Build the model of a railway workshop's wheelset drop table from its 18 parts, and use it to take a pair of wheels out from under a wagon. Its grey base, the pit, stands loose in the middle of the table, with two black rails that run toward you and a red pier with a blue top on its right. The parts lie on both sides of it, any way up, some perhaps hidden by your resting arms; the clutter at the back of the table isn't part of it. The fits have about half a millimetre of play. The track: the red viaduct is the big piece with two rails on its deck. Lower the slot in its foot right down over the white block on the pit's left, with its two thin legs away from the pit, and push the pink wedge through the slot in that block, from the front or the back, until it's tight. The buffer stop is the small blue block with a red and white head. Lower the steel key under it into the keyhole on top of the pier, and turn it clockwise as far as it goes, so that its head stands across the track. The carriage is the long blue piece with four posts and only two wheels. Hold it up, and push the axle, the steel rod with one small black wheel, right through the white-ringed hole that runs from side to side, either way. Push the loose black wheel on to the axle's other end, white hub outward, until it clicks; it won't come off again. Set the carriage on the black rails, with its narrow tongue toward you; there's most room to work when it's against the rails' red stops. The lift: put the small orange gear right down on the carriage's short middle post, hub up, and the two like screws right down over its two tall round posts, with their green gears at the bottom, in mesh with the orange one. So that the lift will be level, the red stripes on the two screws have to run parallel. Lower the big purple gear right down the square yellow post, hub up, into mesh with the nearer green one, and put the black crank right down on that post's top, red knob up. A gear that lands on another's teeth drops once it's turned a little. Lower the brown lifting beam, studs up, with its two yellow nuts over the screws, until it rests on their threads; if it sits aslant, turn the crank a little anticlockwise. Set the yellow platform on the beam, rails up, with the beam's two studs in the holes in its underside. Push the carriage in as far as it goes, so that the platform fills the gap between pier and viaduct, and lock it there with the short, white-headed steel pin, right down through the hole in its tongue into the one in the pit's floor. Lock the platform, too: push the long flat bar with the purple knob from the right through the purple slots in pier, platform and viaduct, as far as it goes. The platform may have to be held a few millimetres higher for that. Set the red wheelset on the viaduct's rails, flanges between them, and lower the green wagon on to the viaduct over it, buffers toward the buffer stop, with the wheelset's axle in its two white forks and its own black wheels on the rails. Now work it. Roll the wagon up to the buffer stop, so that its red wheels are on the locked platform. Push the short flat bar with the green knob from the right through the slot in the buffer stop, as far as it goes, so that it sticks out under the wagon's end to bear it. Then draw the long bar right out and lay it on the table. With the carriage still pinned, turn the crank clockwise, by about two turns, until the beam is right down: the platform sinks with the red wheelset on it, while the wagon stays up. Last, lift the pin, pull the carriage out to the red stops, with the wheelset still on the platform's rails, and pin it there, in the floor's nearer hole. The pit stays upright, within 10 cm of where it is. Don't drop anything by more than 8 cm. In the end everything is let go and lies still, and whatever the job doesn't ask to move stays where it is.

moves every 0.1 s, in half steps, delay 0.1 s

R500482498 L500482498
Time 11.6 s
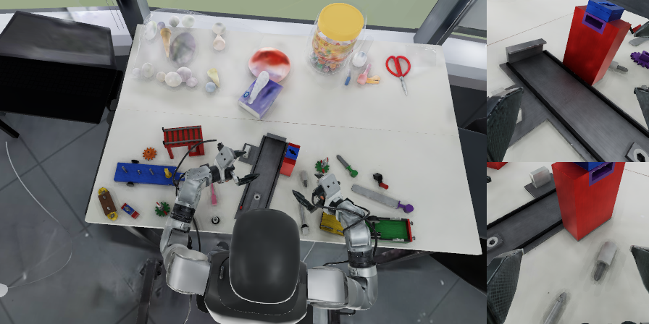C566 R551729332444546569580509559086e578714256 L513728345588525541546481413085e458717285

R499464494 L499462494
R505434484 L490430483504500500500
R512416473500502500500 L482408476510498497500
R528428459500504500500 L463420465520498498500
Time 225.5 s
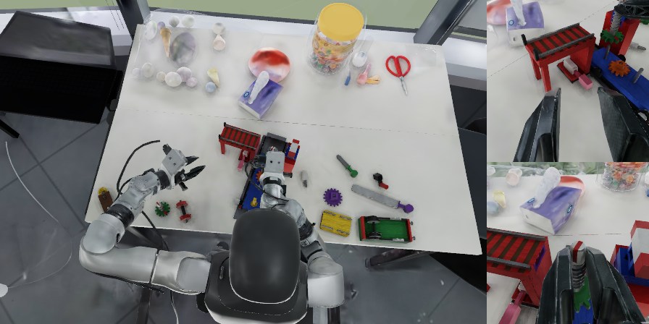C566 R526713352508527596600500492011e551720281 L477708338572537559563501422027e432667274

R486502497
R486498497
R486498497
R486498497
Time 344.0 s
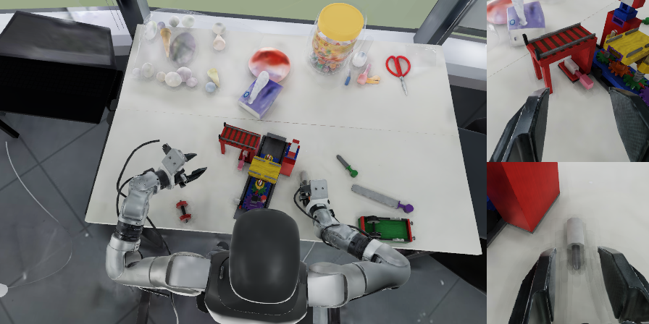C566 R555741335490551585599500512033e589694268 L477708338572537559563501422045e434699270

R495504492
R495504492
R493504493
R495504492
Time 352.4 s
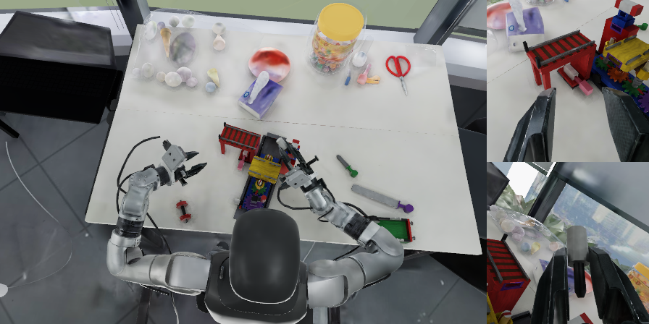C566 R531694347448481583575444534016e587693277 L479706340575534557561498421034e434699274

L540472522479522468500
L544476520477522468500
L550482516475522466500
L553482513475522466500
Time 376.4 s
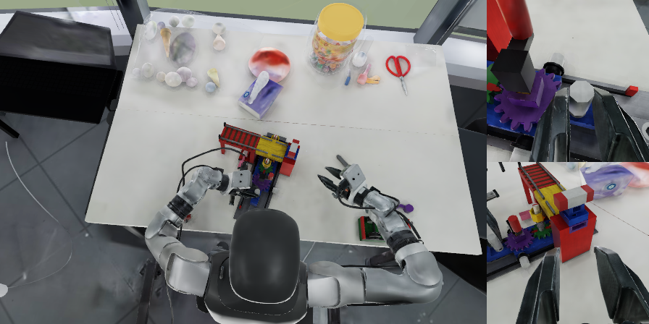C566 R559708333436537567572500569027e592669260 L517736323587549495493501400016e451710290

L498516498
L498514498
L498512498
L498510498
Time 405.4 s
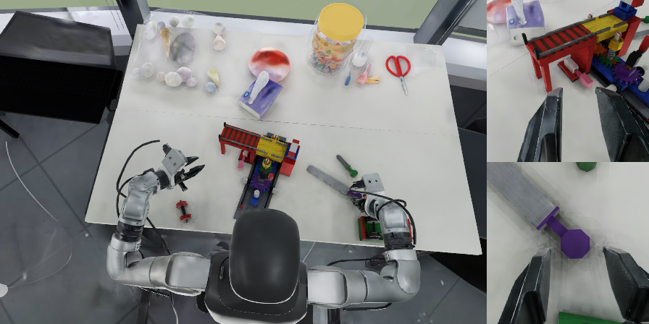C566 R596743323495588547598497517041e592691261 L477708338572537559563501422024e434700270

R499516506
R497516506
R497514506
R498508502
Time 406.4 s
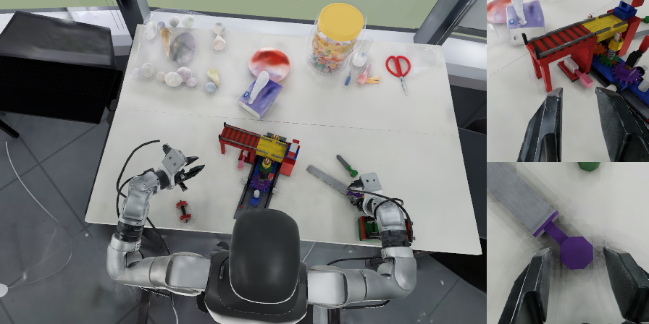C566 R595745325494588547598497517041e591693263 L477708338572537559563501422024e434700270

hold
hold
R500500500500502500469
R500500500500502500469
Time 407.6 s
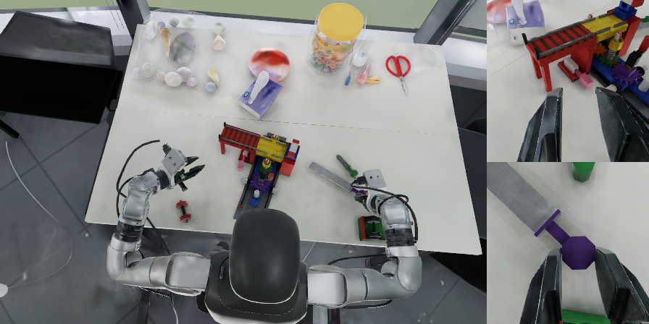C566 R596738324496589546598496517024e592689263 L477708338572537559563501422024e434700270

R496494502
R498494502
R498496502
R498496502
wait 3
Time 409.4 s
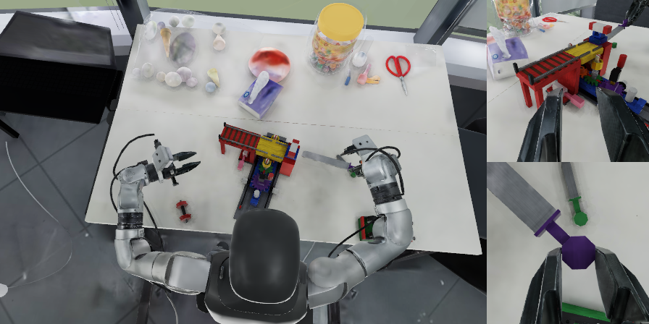C566 R591721339504596527592486536024e585676286 L476706339590513542543499410024e438704276

R526474516479484490490 L511508491504508496500
R522492498498488504490 L506502495
R513506489513492515490 L506502495
R500518480524494524490 L504502498
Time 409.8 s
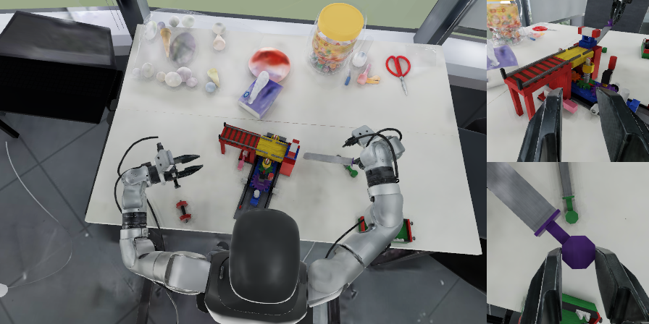C566 R595718340504598519589488544024e580672291 L477707337592508538539500408024e439706277

R481520488531492527490 L504504498
R479516490531494527490 L504502498
R480510496528496524490 Le492490499
R482504502526496520490 Le492490499
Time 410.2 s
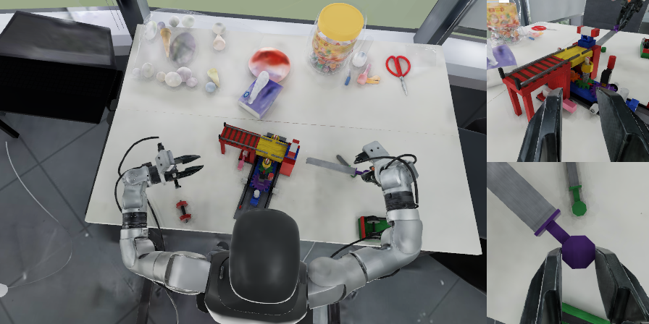C566 R596723334489594532590496543024e589675279 L477708337592509538538500407024e439706277

R480500506519496514490
R477498508513498511490
R477500510511498507490
R480502506509500505490
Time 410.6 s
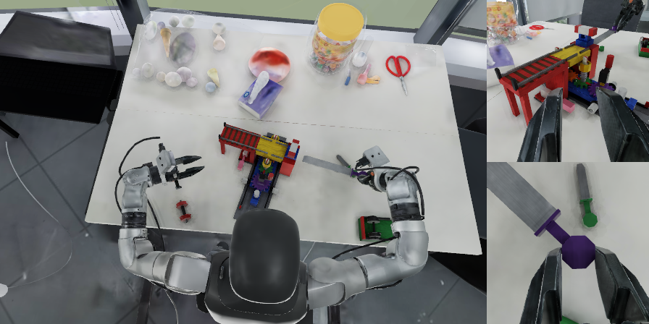C566 R593724335481589541590499544024e591676274 L478708337592509537537500407024e439705276

R482504504507500505490
R488502503504500504490
R494502503
hold
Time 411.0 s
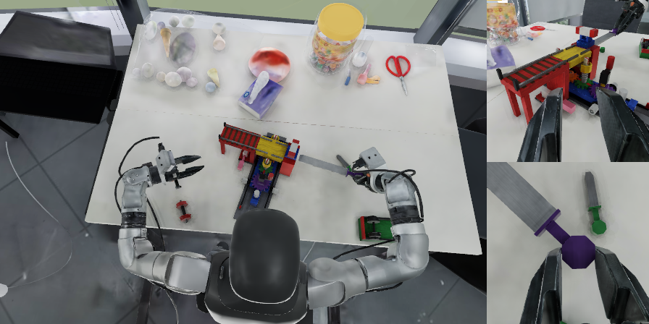C566 R590725335479587544590500544024e591676272 L478707337592509537538500407024e439705276

hold
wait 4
R496500502
R490502505
R492502503
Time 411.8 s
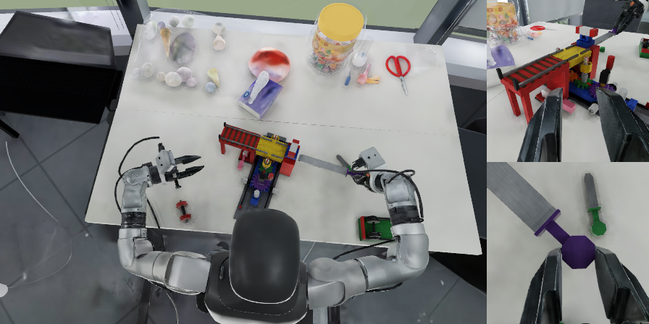C566 R590725335479587544590499544024e591676272 L478707337592509537538500407024e439705276

R494500503
R496498502
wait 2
R496498502
hold
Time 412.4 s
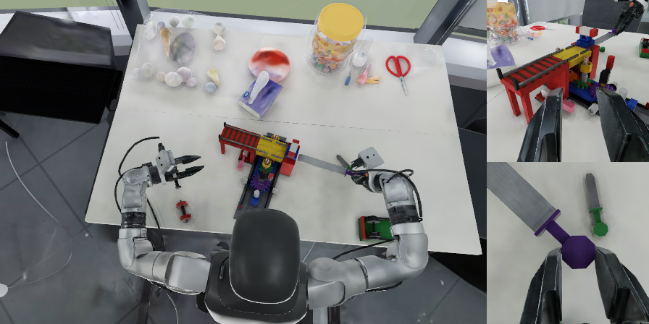C566 R589725335479587544590499544024e591677273 L478707337592509537538500407024e439705276

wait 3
R502498500
R506498497
R508498497
R510498497500502500490
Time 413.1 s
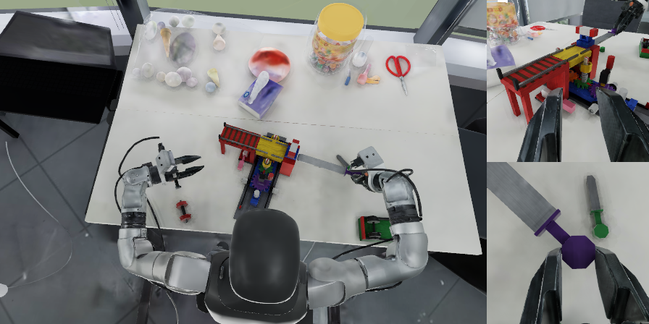C566 R589725336479587544590500544024e591677273 L478707337592509537538500407024e439705276

R506500497
R502500498
R500500498
R496500500
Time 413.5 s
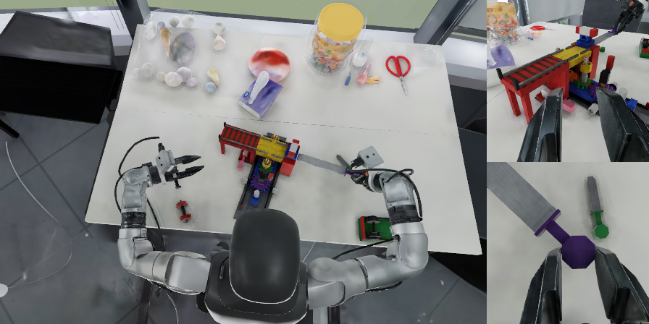C566 R589725336479587544590500544024e591677273 L478707337592509537538500407024e439705276

hold
hold
hold
hold
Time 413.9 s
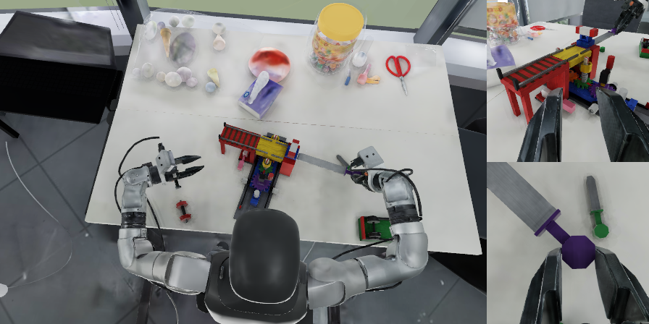C566 R589725336479587544590500543024e591677273 L478707337592509537538500407024e439705276

R504502498
R508502495
R510502495
R512502495
R508502497
R502502498
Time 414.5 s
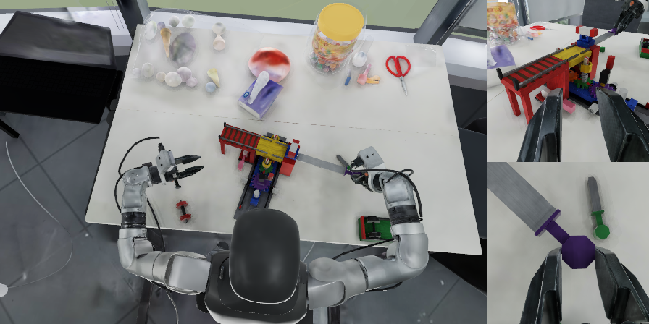C566 R588725336478587545590500544024e591677273 L477707337592509537538500407024e439705276

R500504498
R498504498
hold
hold
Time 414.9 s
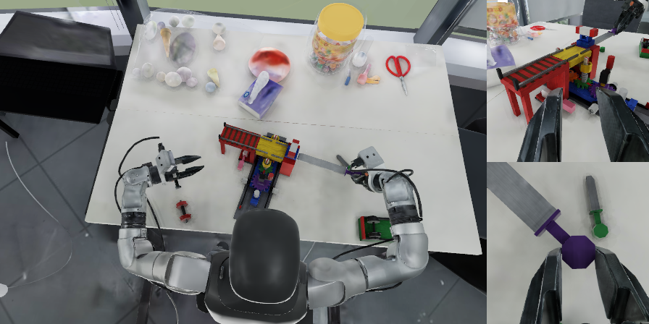C566 R589725336479587545590500543024e591677273 L477707337592509537538500407024e439705276

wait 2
R498502500
R494502501
R490500503500498500490
R488498503
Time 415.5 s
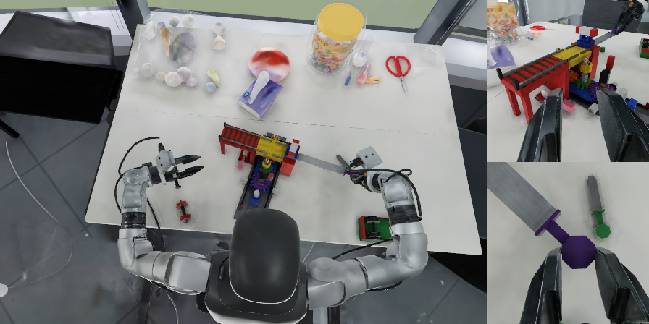C566 R588725336479587544590500543024e591677273 L477707337592509537538500407024e439705276

R486498505
R485498507
R484498505
R484500505
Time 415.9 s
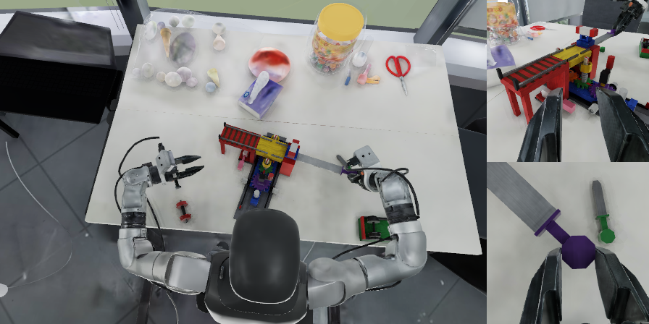C566 R586725336479587545590500544024e591677274 L477707337592509537538500407024e439705276

R484500505
R484500505
R484498503
R484498505
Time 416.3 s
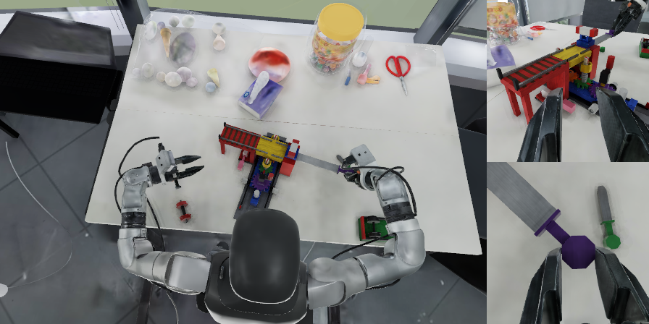C566 R583725337479587545590500544024e590678275 L477707337592509537538500407024e439705276

R484500505
R484500505
R484498505
R486498503
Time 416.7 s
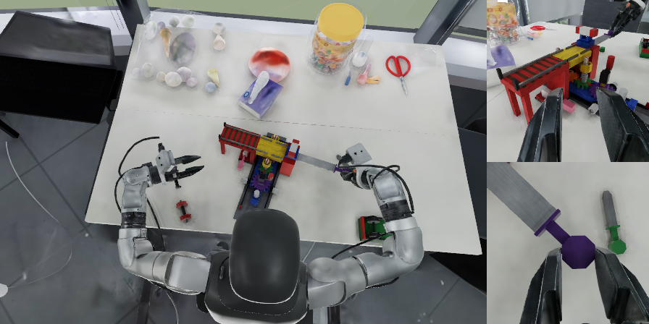C566 R581725338479587545590500544024e590678276 L477707337592509537538500407024e439705276

R484500505
R482500506
R484500505
R486498503
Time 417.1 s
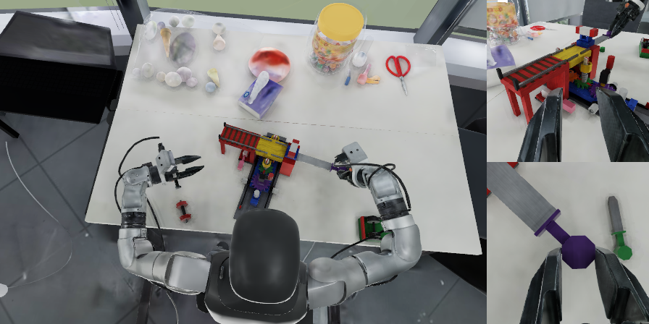C566 R578725339479587545590500544024e590679277 L477707337592509537538500407024e439705276

R484498505
R484500505
R482500506
R482498506
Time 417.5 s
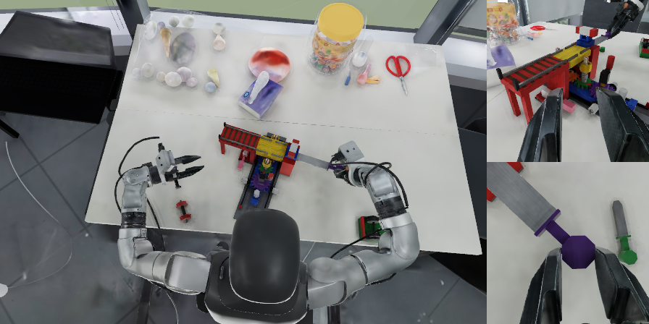C566 R576725340479587545590500544024e589680278 L477707337592509537538500407024e439705276

R484498505
R484500505
R484498505
R484498505
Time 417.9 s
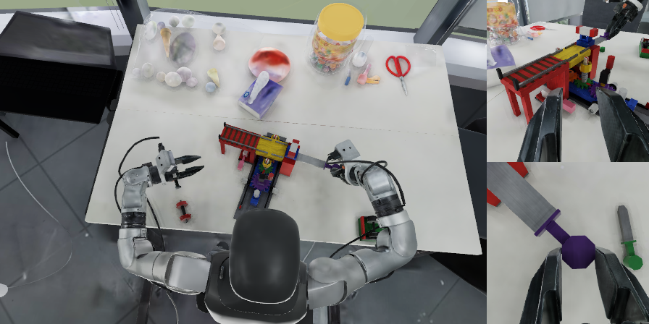C566 R574725341479587545590500544024e588680280 L477707337592509537538500407024e439705276

R484498503
R482498506
R484498505
R482500506
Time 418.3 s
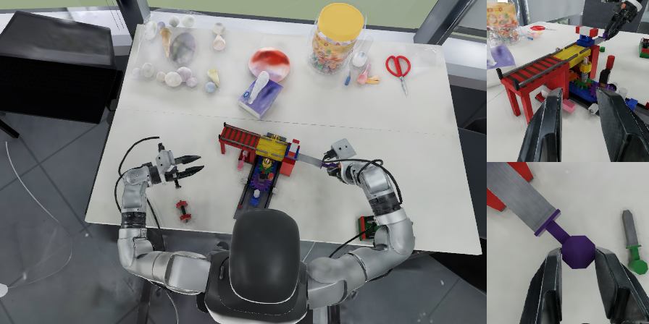C566 R571725341479587545590500543024e588681281 L477707337592509537538500407024e439705276

R482500506
R482500506
R482498506
R482500506
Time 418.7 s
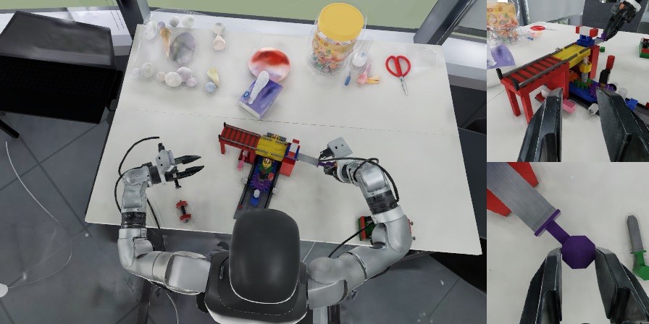C566 R569725342479587545590499543024e587682283 L477707337592509537538500407024e439705276

R484500503
R484500503
R482500506
R482500506
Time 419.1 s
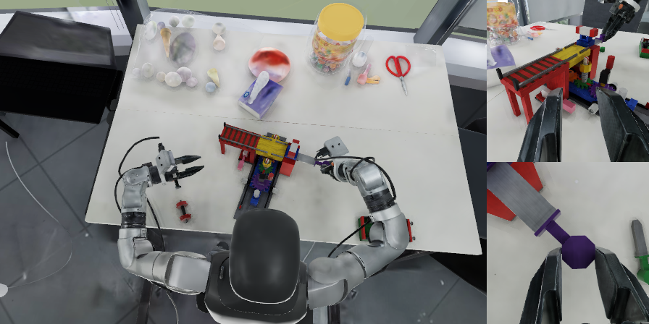C566 R567725343479587545590499543024e586682284 L477707337592509537538500407024e439705276

R482500506
R482500504
R482500506e495490509
R482500504e495488509
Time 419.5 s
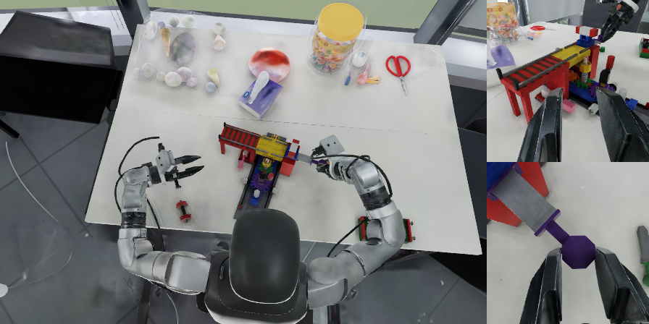C566 R564725344479587545590499544024e585683286 L477707337592509537538500407024e439705276

R482500506
R484500505
R482500506
R480500506
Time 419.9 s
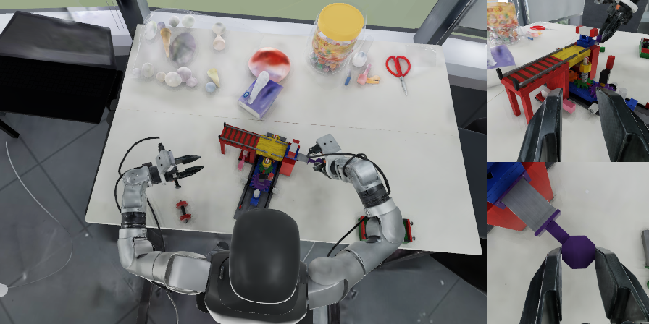C566 R562725345479587545590499543024e584682287 L477707337592509537538500407024e439705276

R482500506
R482500506
R482500506
R482500506
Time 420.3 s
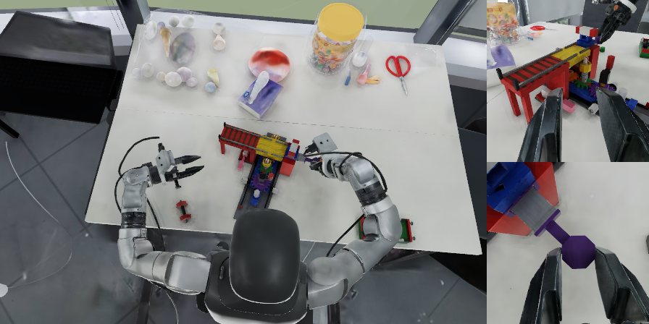C566 R559725346479587545590499544024e583682288 L477707337592509537538500407024e439705276

R482500506e495490509
R480500506e493488509
R480502504
R482500506
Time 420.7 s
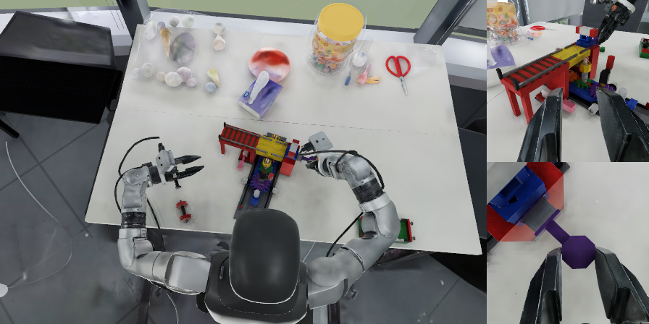C566 R557725347479587545590499544024e582682290 L477707337592509537538500407024e439705276

R480500506
R478500506
R500500500
R500500500
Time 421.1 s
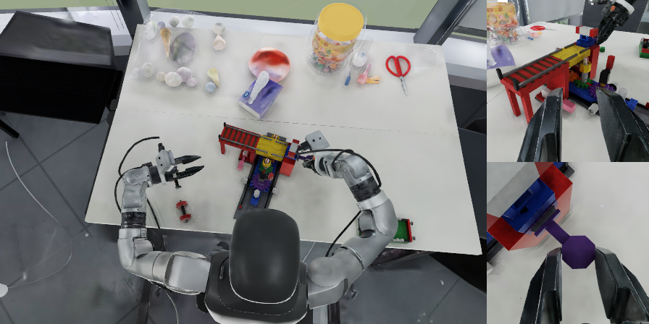C566 R555725347479587545590499543024e581682291 L477707337592509537538500407024e439705276

hold
hold
hold
R496500502
R494498503
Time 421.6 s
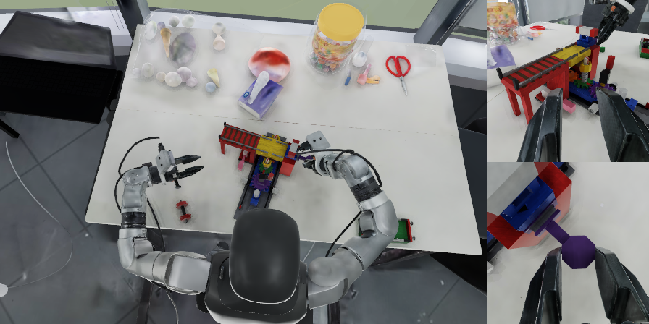C566 R555725347479587544590500543024e581682291 L477707337592509537538500407024e439705276

R492498503
R492498503
R490498501500502502490
R488496501503502508490
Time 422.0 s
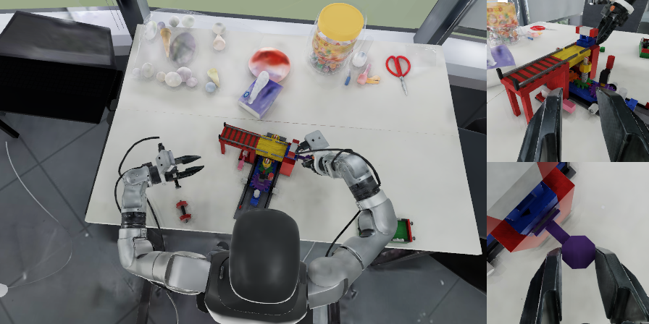C566 R554725348479587545590499544024e581682291 L477707337592509537538500407024e439705276

R490496499503500508490
R492496501
R494496501
R494496501
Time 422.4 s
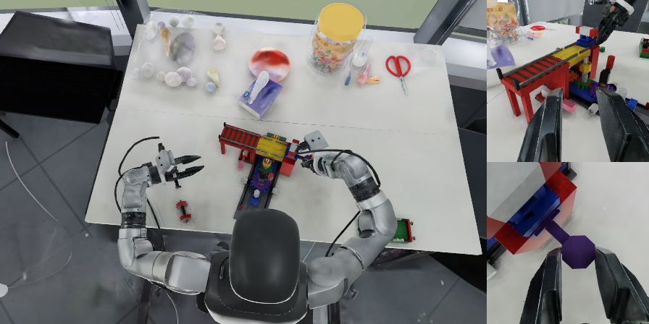C566 R554725348479586546590500543024e581682291 L477707337592509537538500407024e439705276

R494496501
R494496501
R496496500
R496496500
R496496500
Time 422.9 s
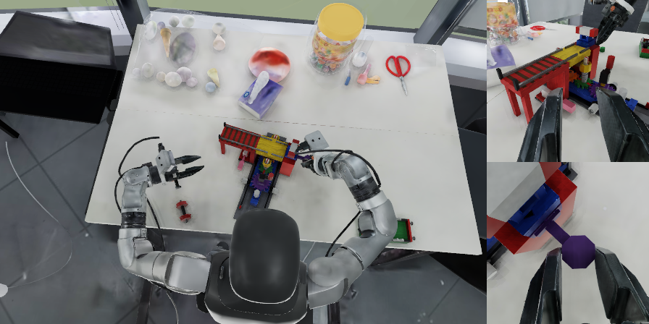C566 R554725348478586546590500543024e581682291 L477707337592509537538500407024e439705276

R496496500
R496496500
R496496500
R496498500
R496498500
R496498500
hold
R496498500500500500514
R498498500500500500513
R502496498500500498509
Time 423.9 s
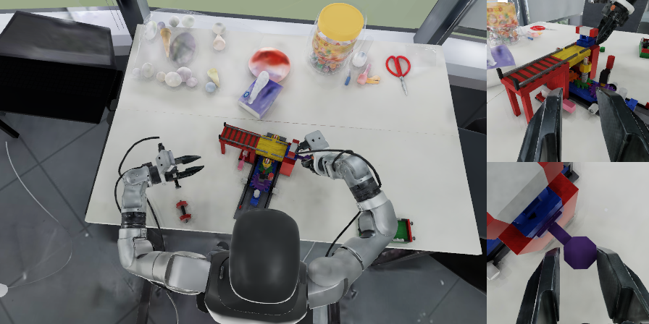C566 R553724348476586546590502543031e581682291 L477707337592509537538500407024e439705276

R511496493
R518476480
R523458470
R520470476
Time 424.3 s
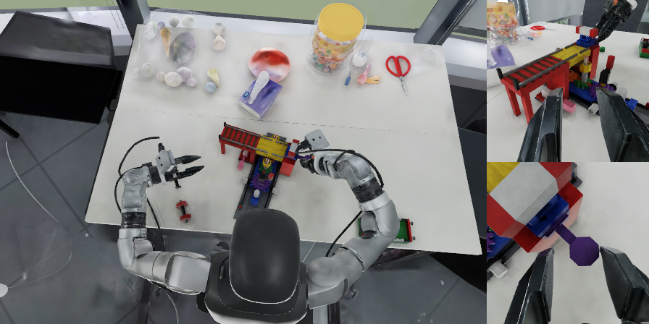C566 R552720346475585547590503544036e582681290 L477707337592509537538500407024e439705276

R517492486495502494500
R516506495495504494500
R516508497497504494500
R516508499497504494500
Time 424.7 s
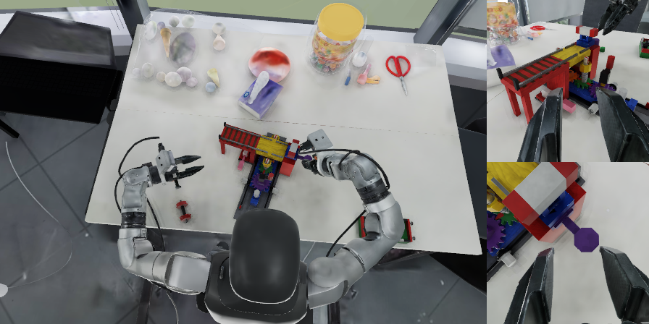C566 R552717344474585546589503545036e583679289 L477707337592509537538500407024e439705276

R518510498497504494500
R518510498497504494500
R514508499499504494500
R508506499
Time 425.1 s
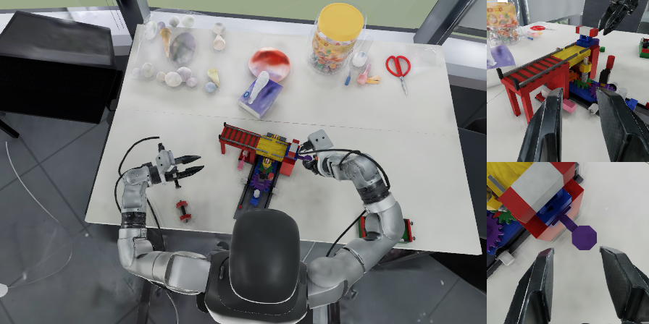C566 R553717344475585546590502545036e583679289 L477707337592509537538500407024e439705276

R504504498
hold
hold
hold
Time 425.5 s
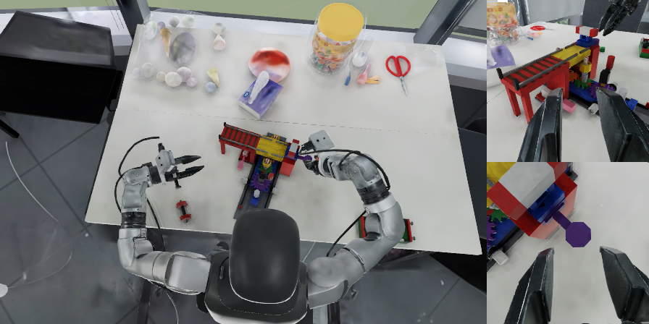C566 R555717344477586546590501543036e583679289 L477707337592509537538500407024e439705276

hold
hold
hold
R484482495500492504535 L486486497498494504500
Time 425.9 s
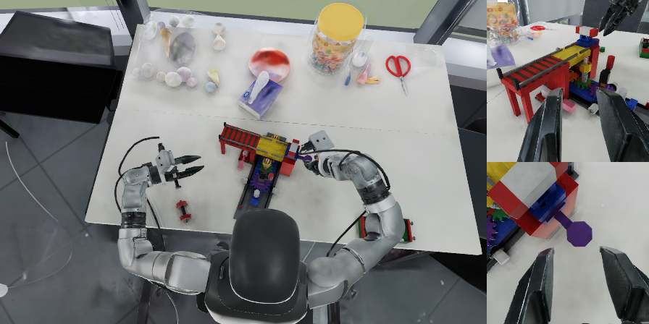C566 R554718344477586546590501543036e583679289 L477707337592509537538500407024e438705276

R467464491503484506535 L471472493495488507500
R442444483505472510522 L455452486491478511500
R426434477505464514505 L442438485489470513500
R419442473505460514500 L440444485489468515500
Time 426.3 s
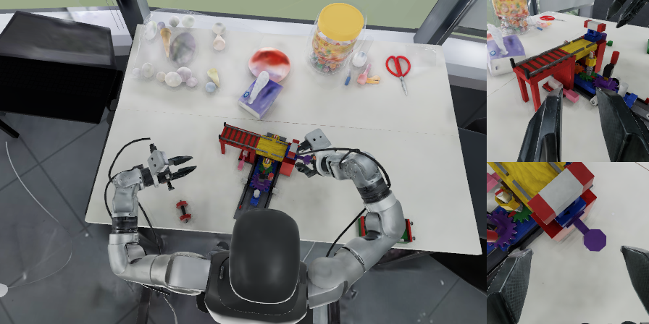C566 R549711342469584544585503552071e582676290 L471704335587518545546498411024e435700272

R419452471505462514500 L441452487489468515500
R442468479505472510500e494478505 L457466492495478511500
R442470481505472510500e494478505 L453478490493476511500
R432474478505466512500 L443486489491472513500
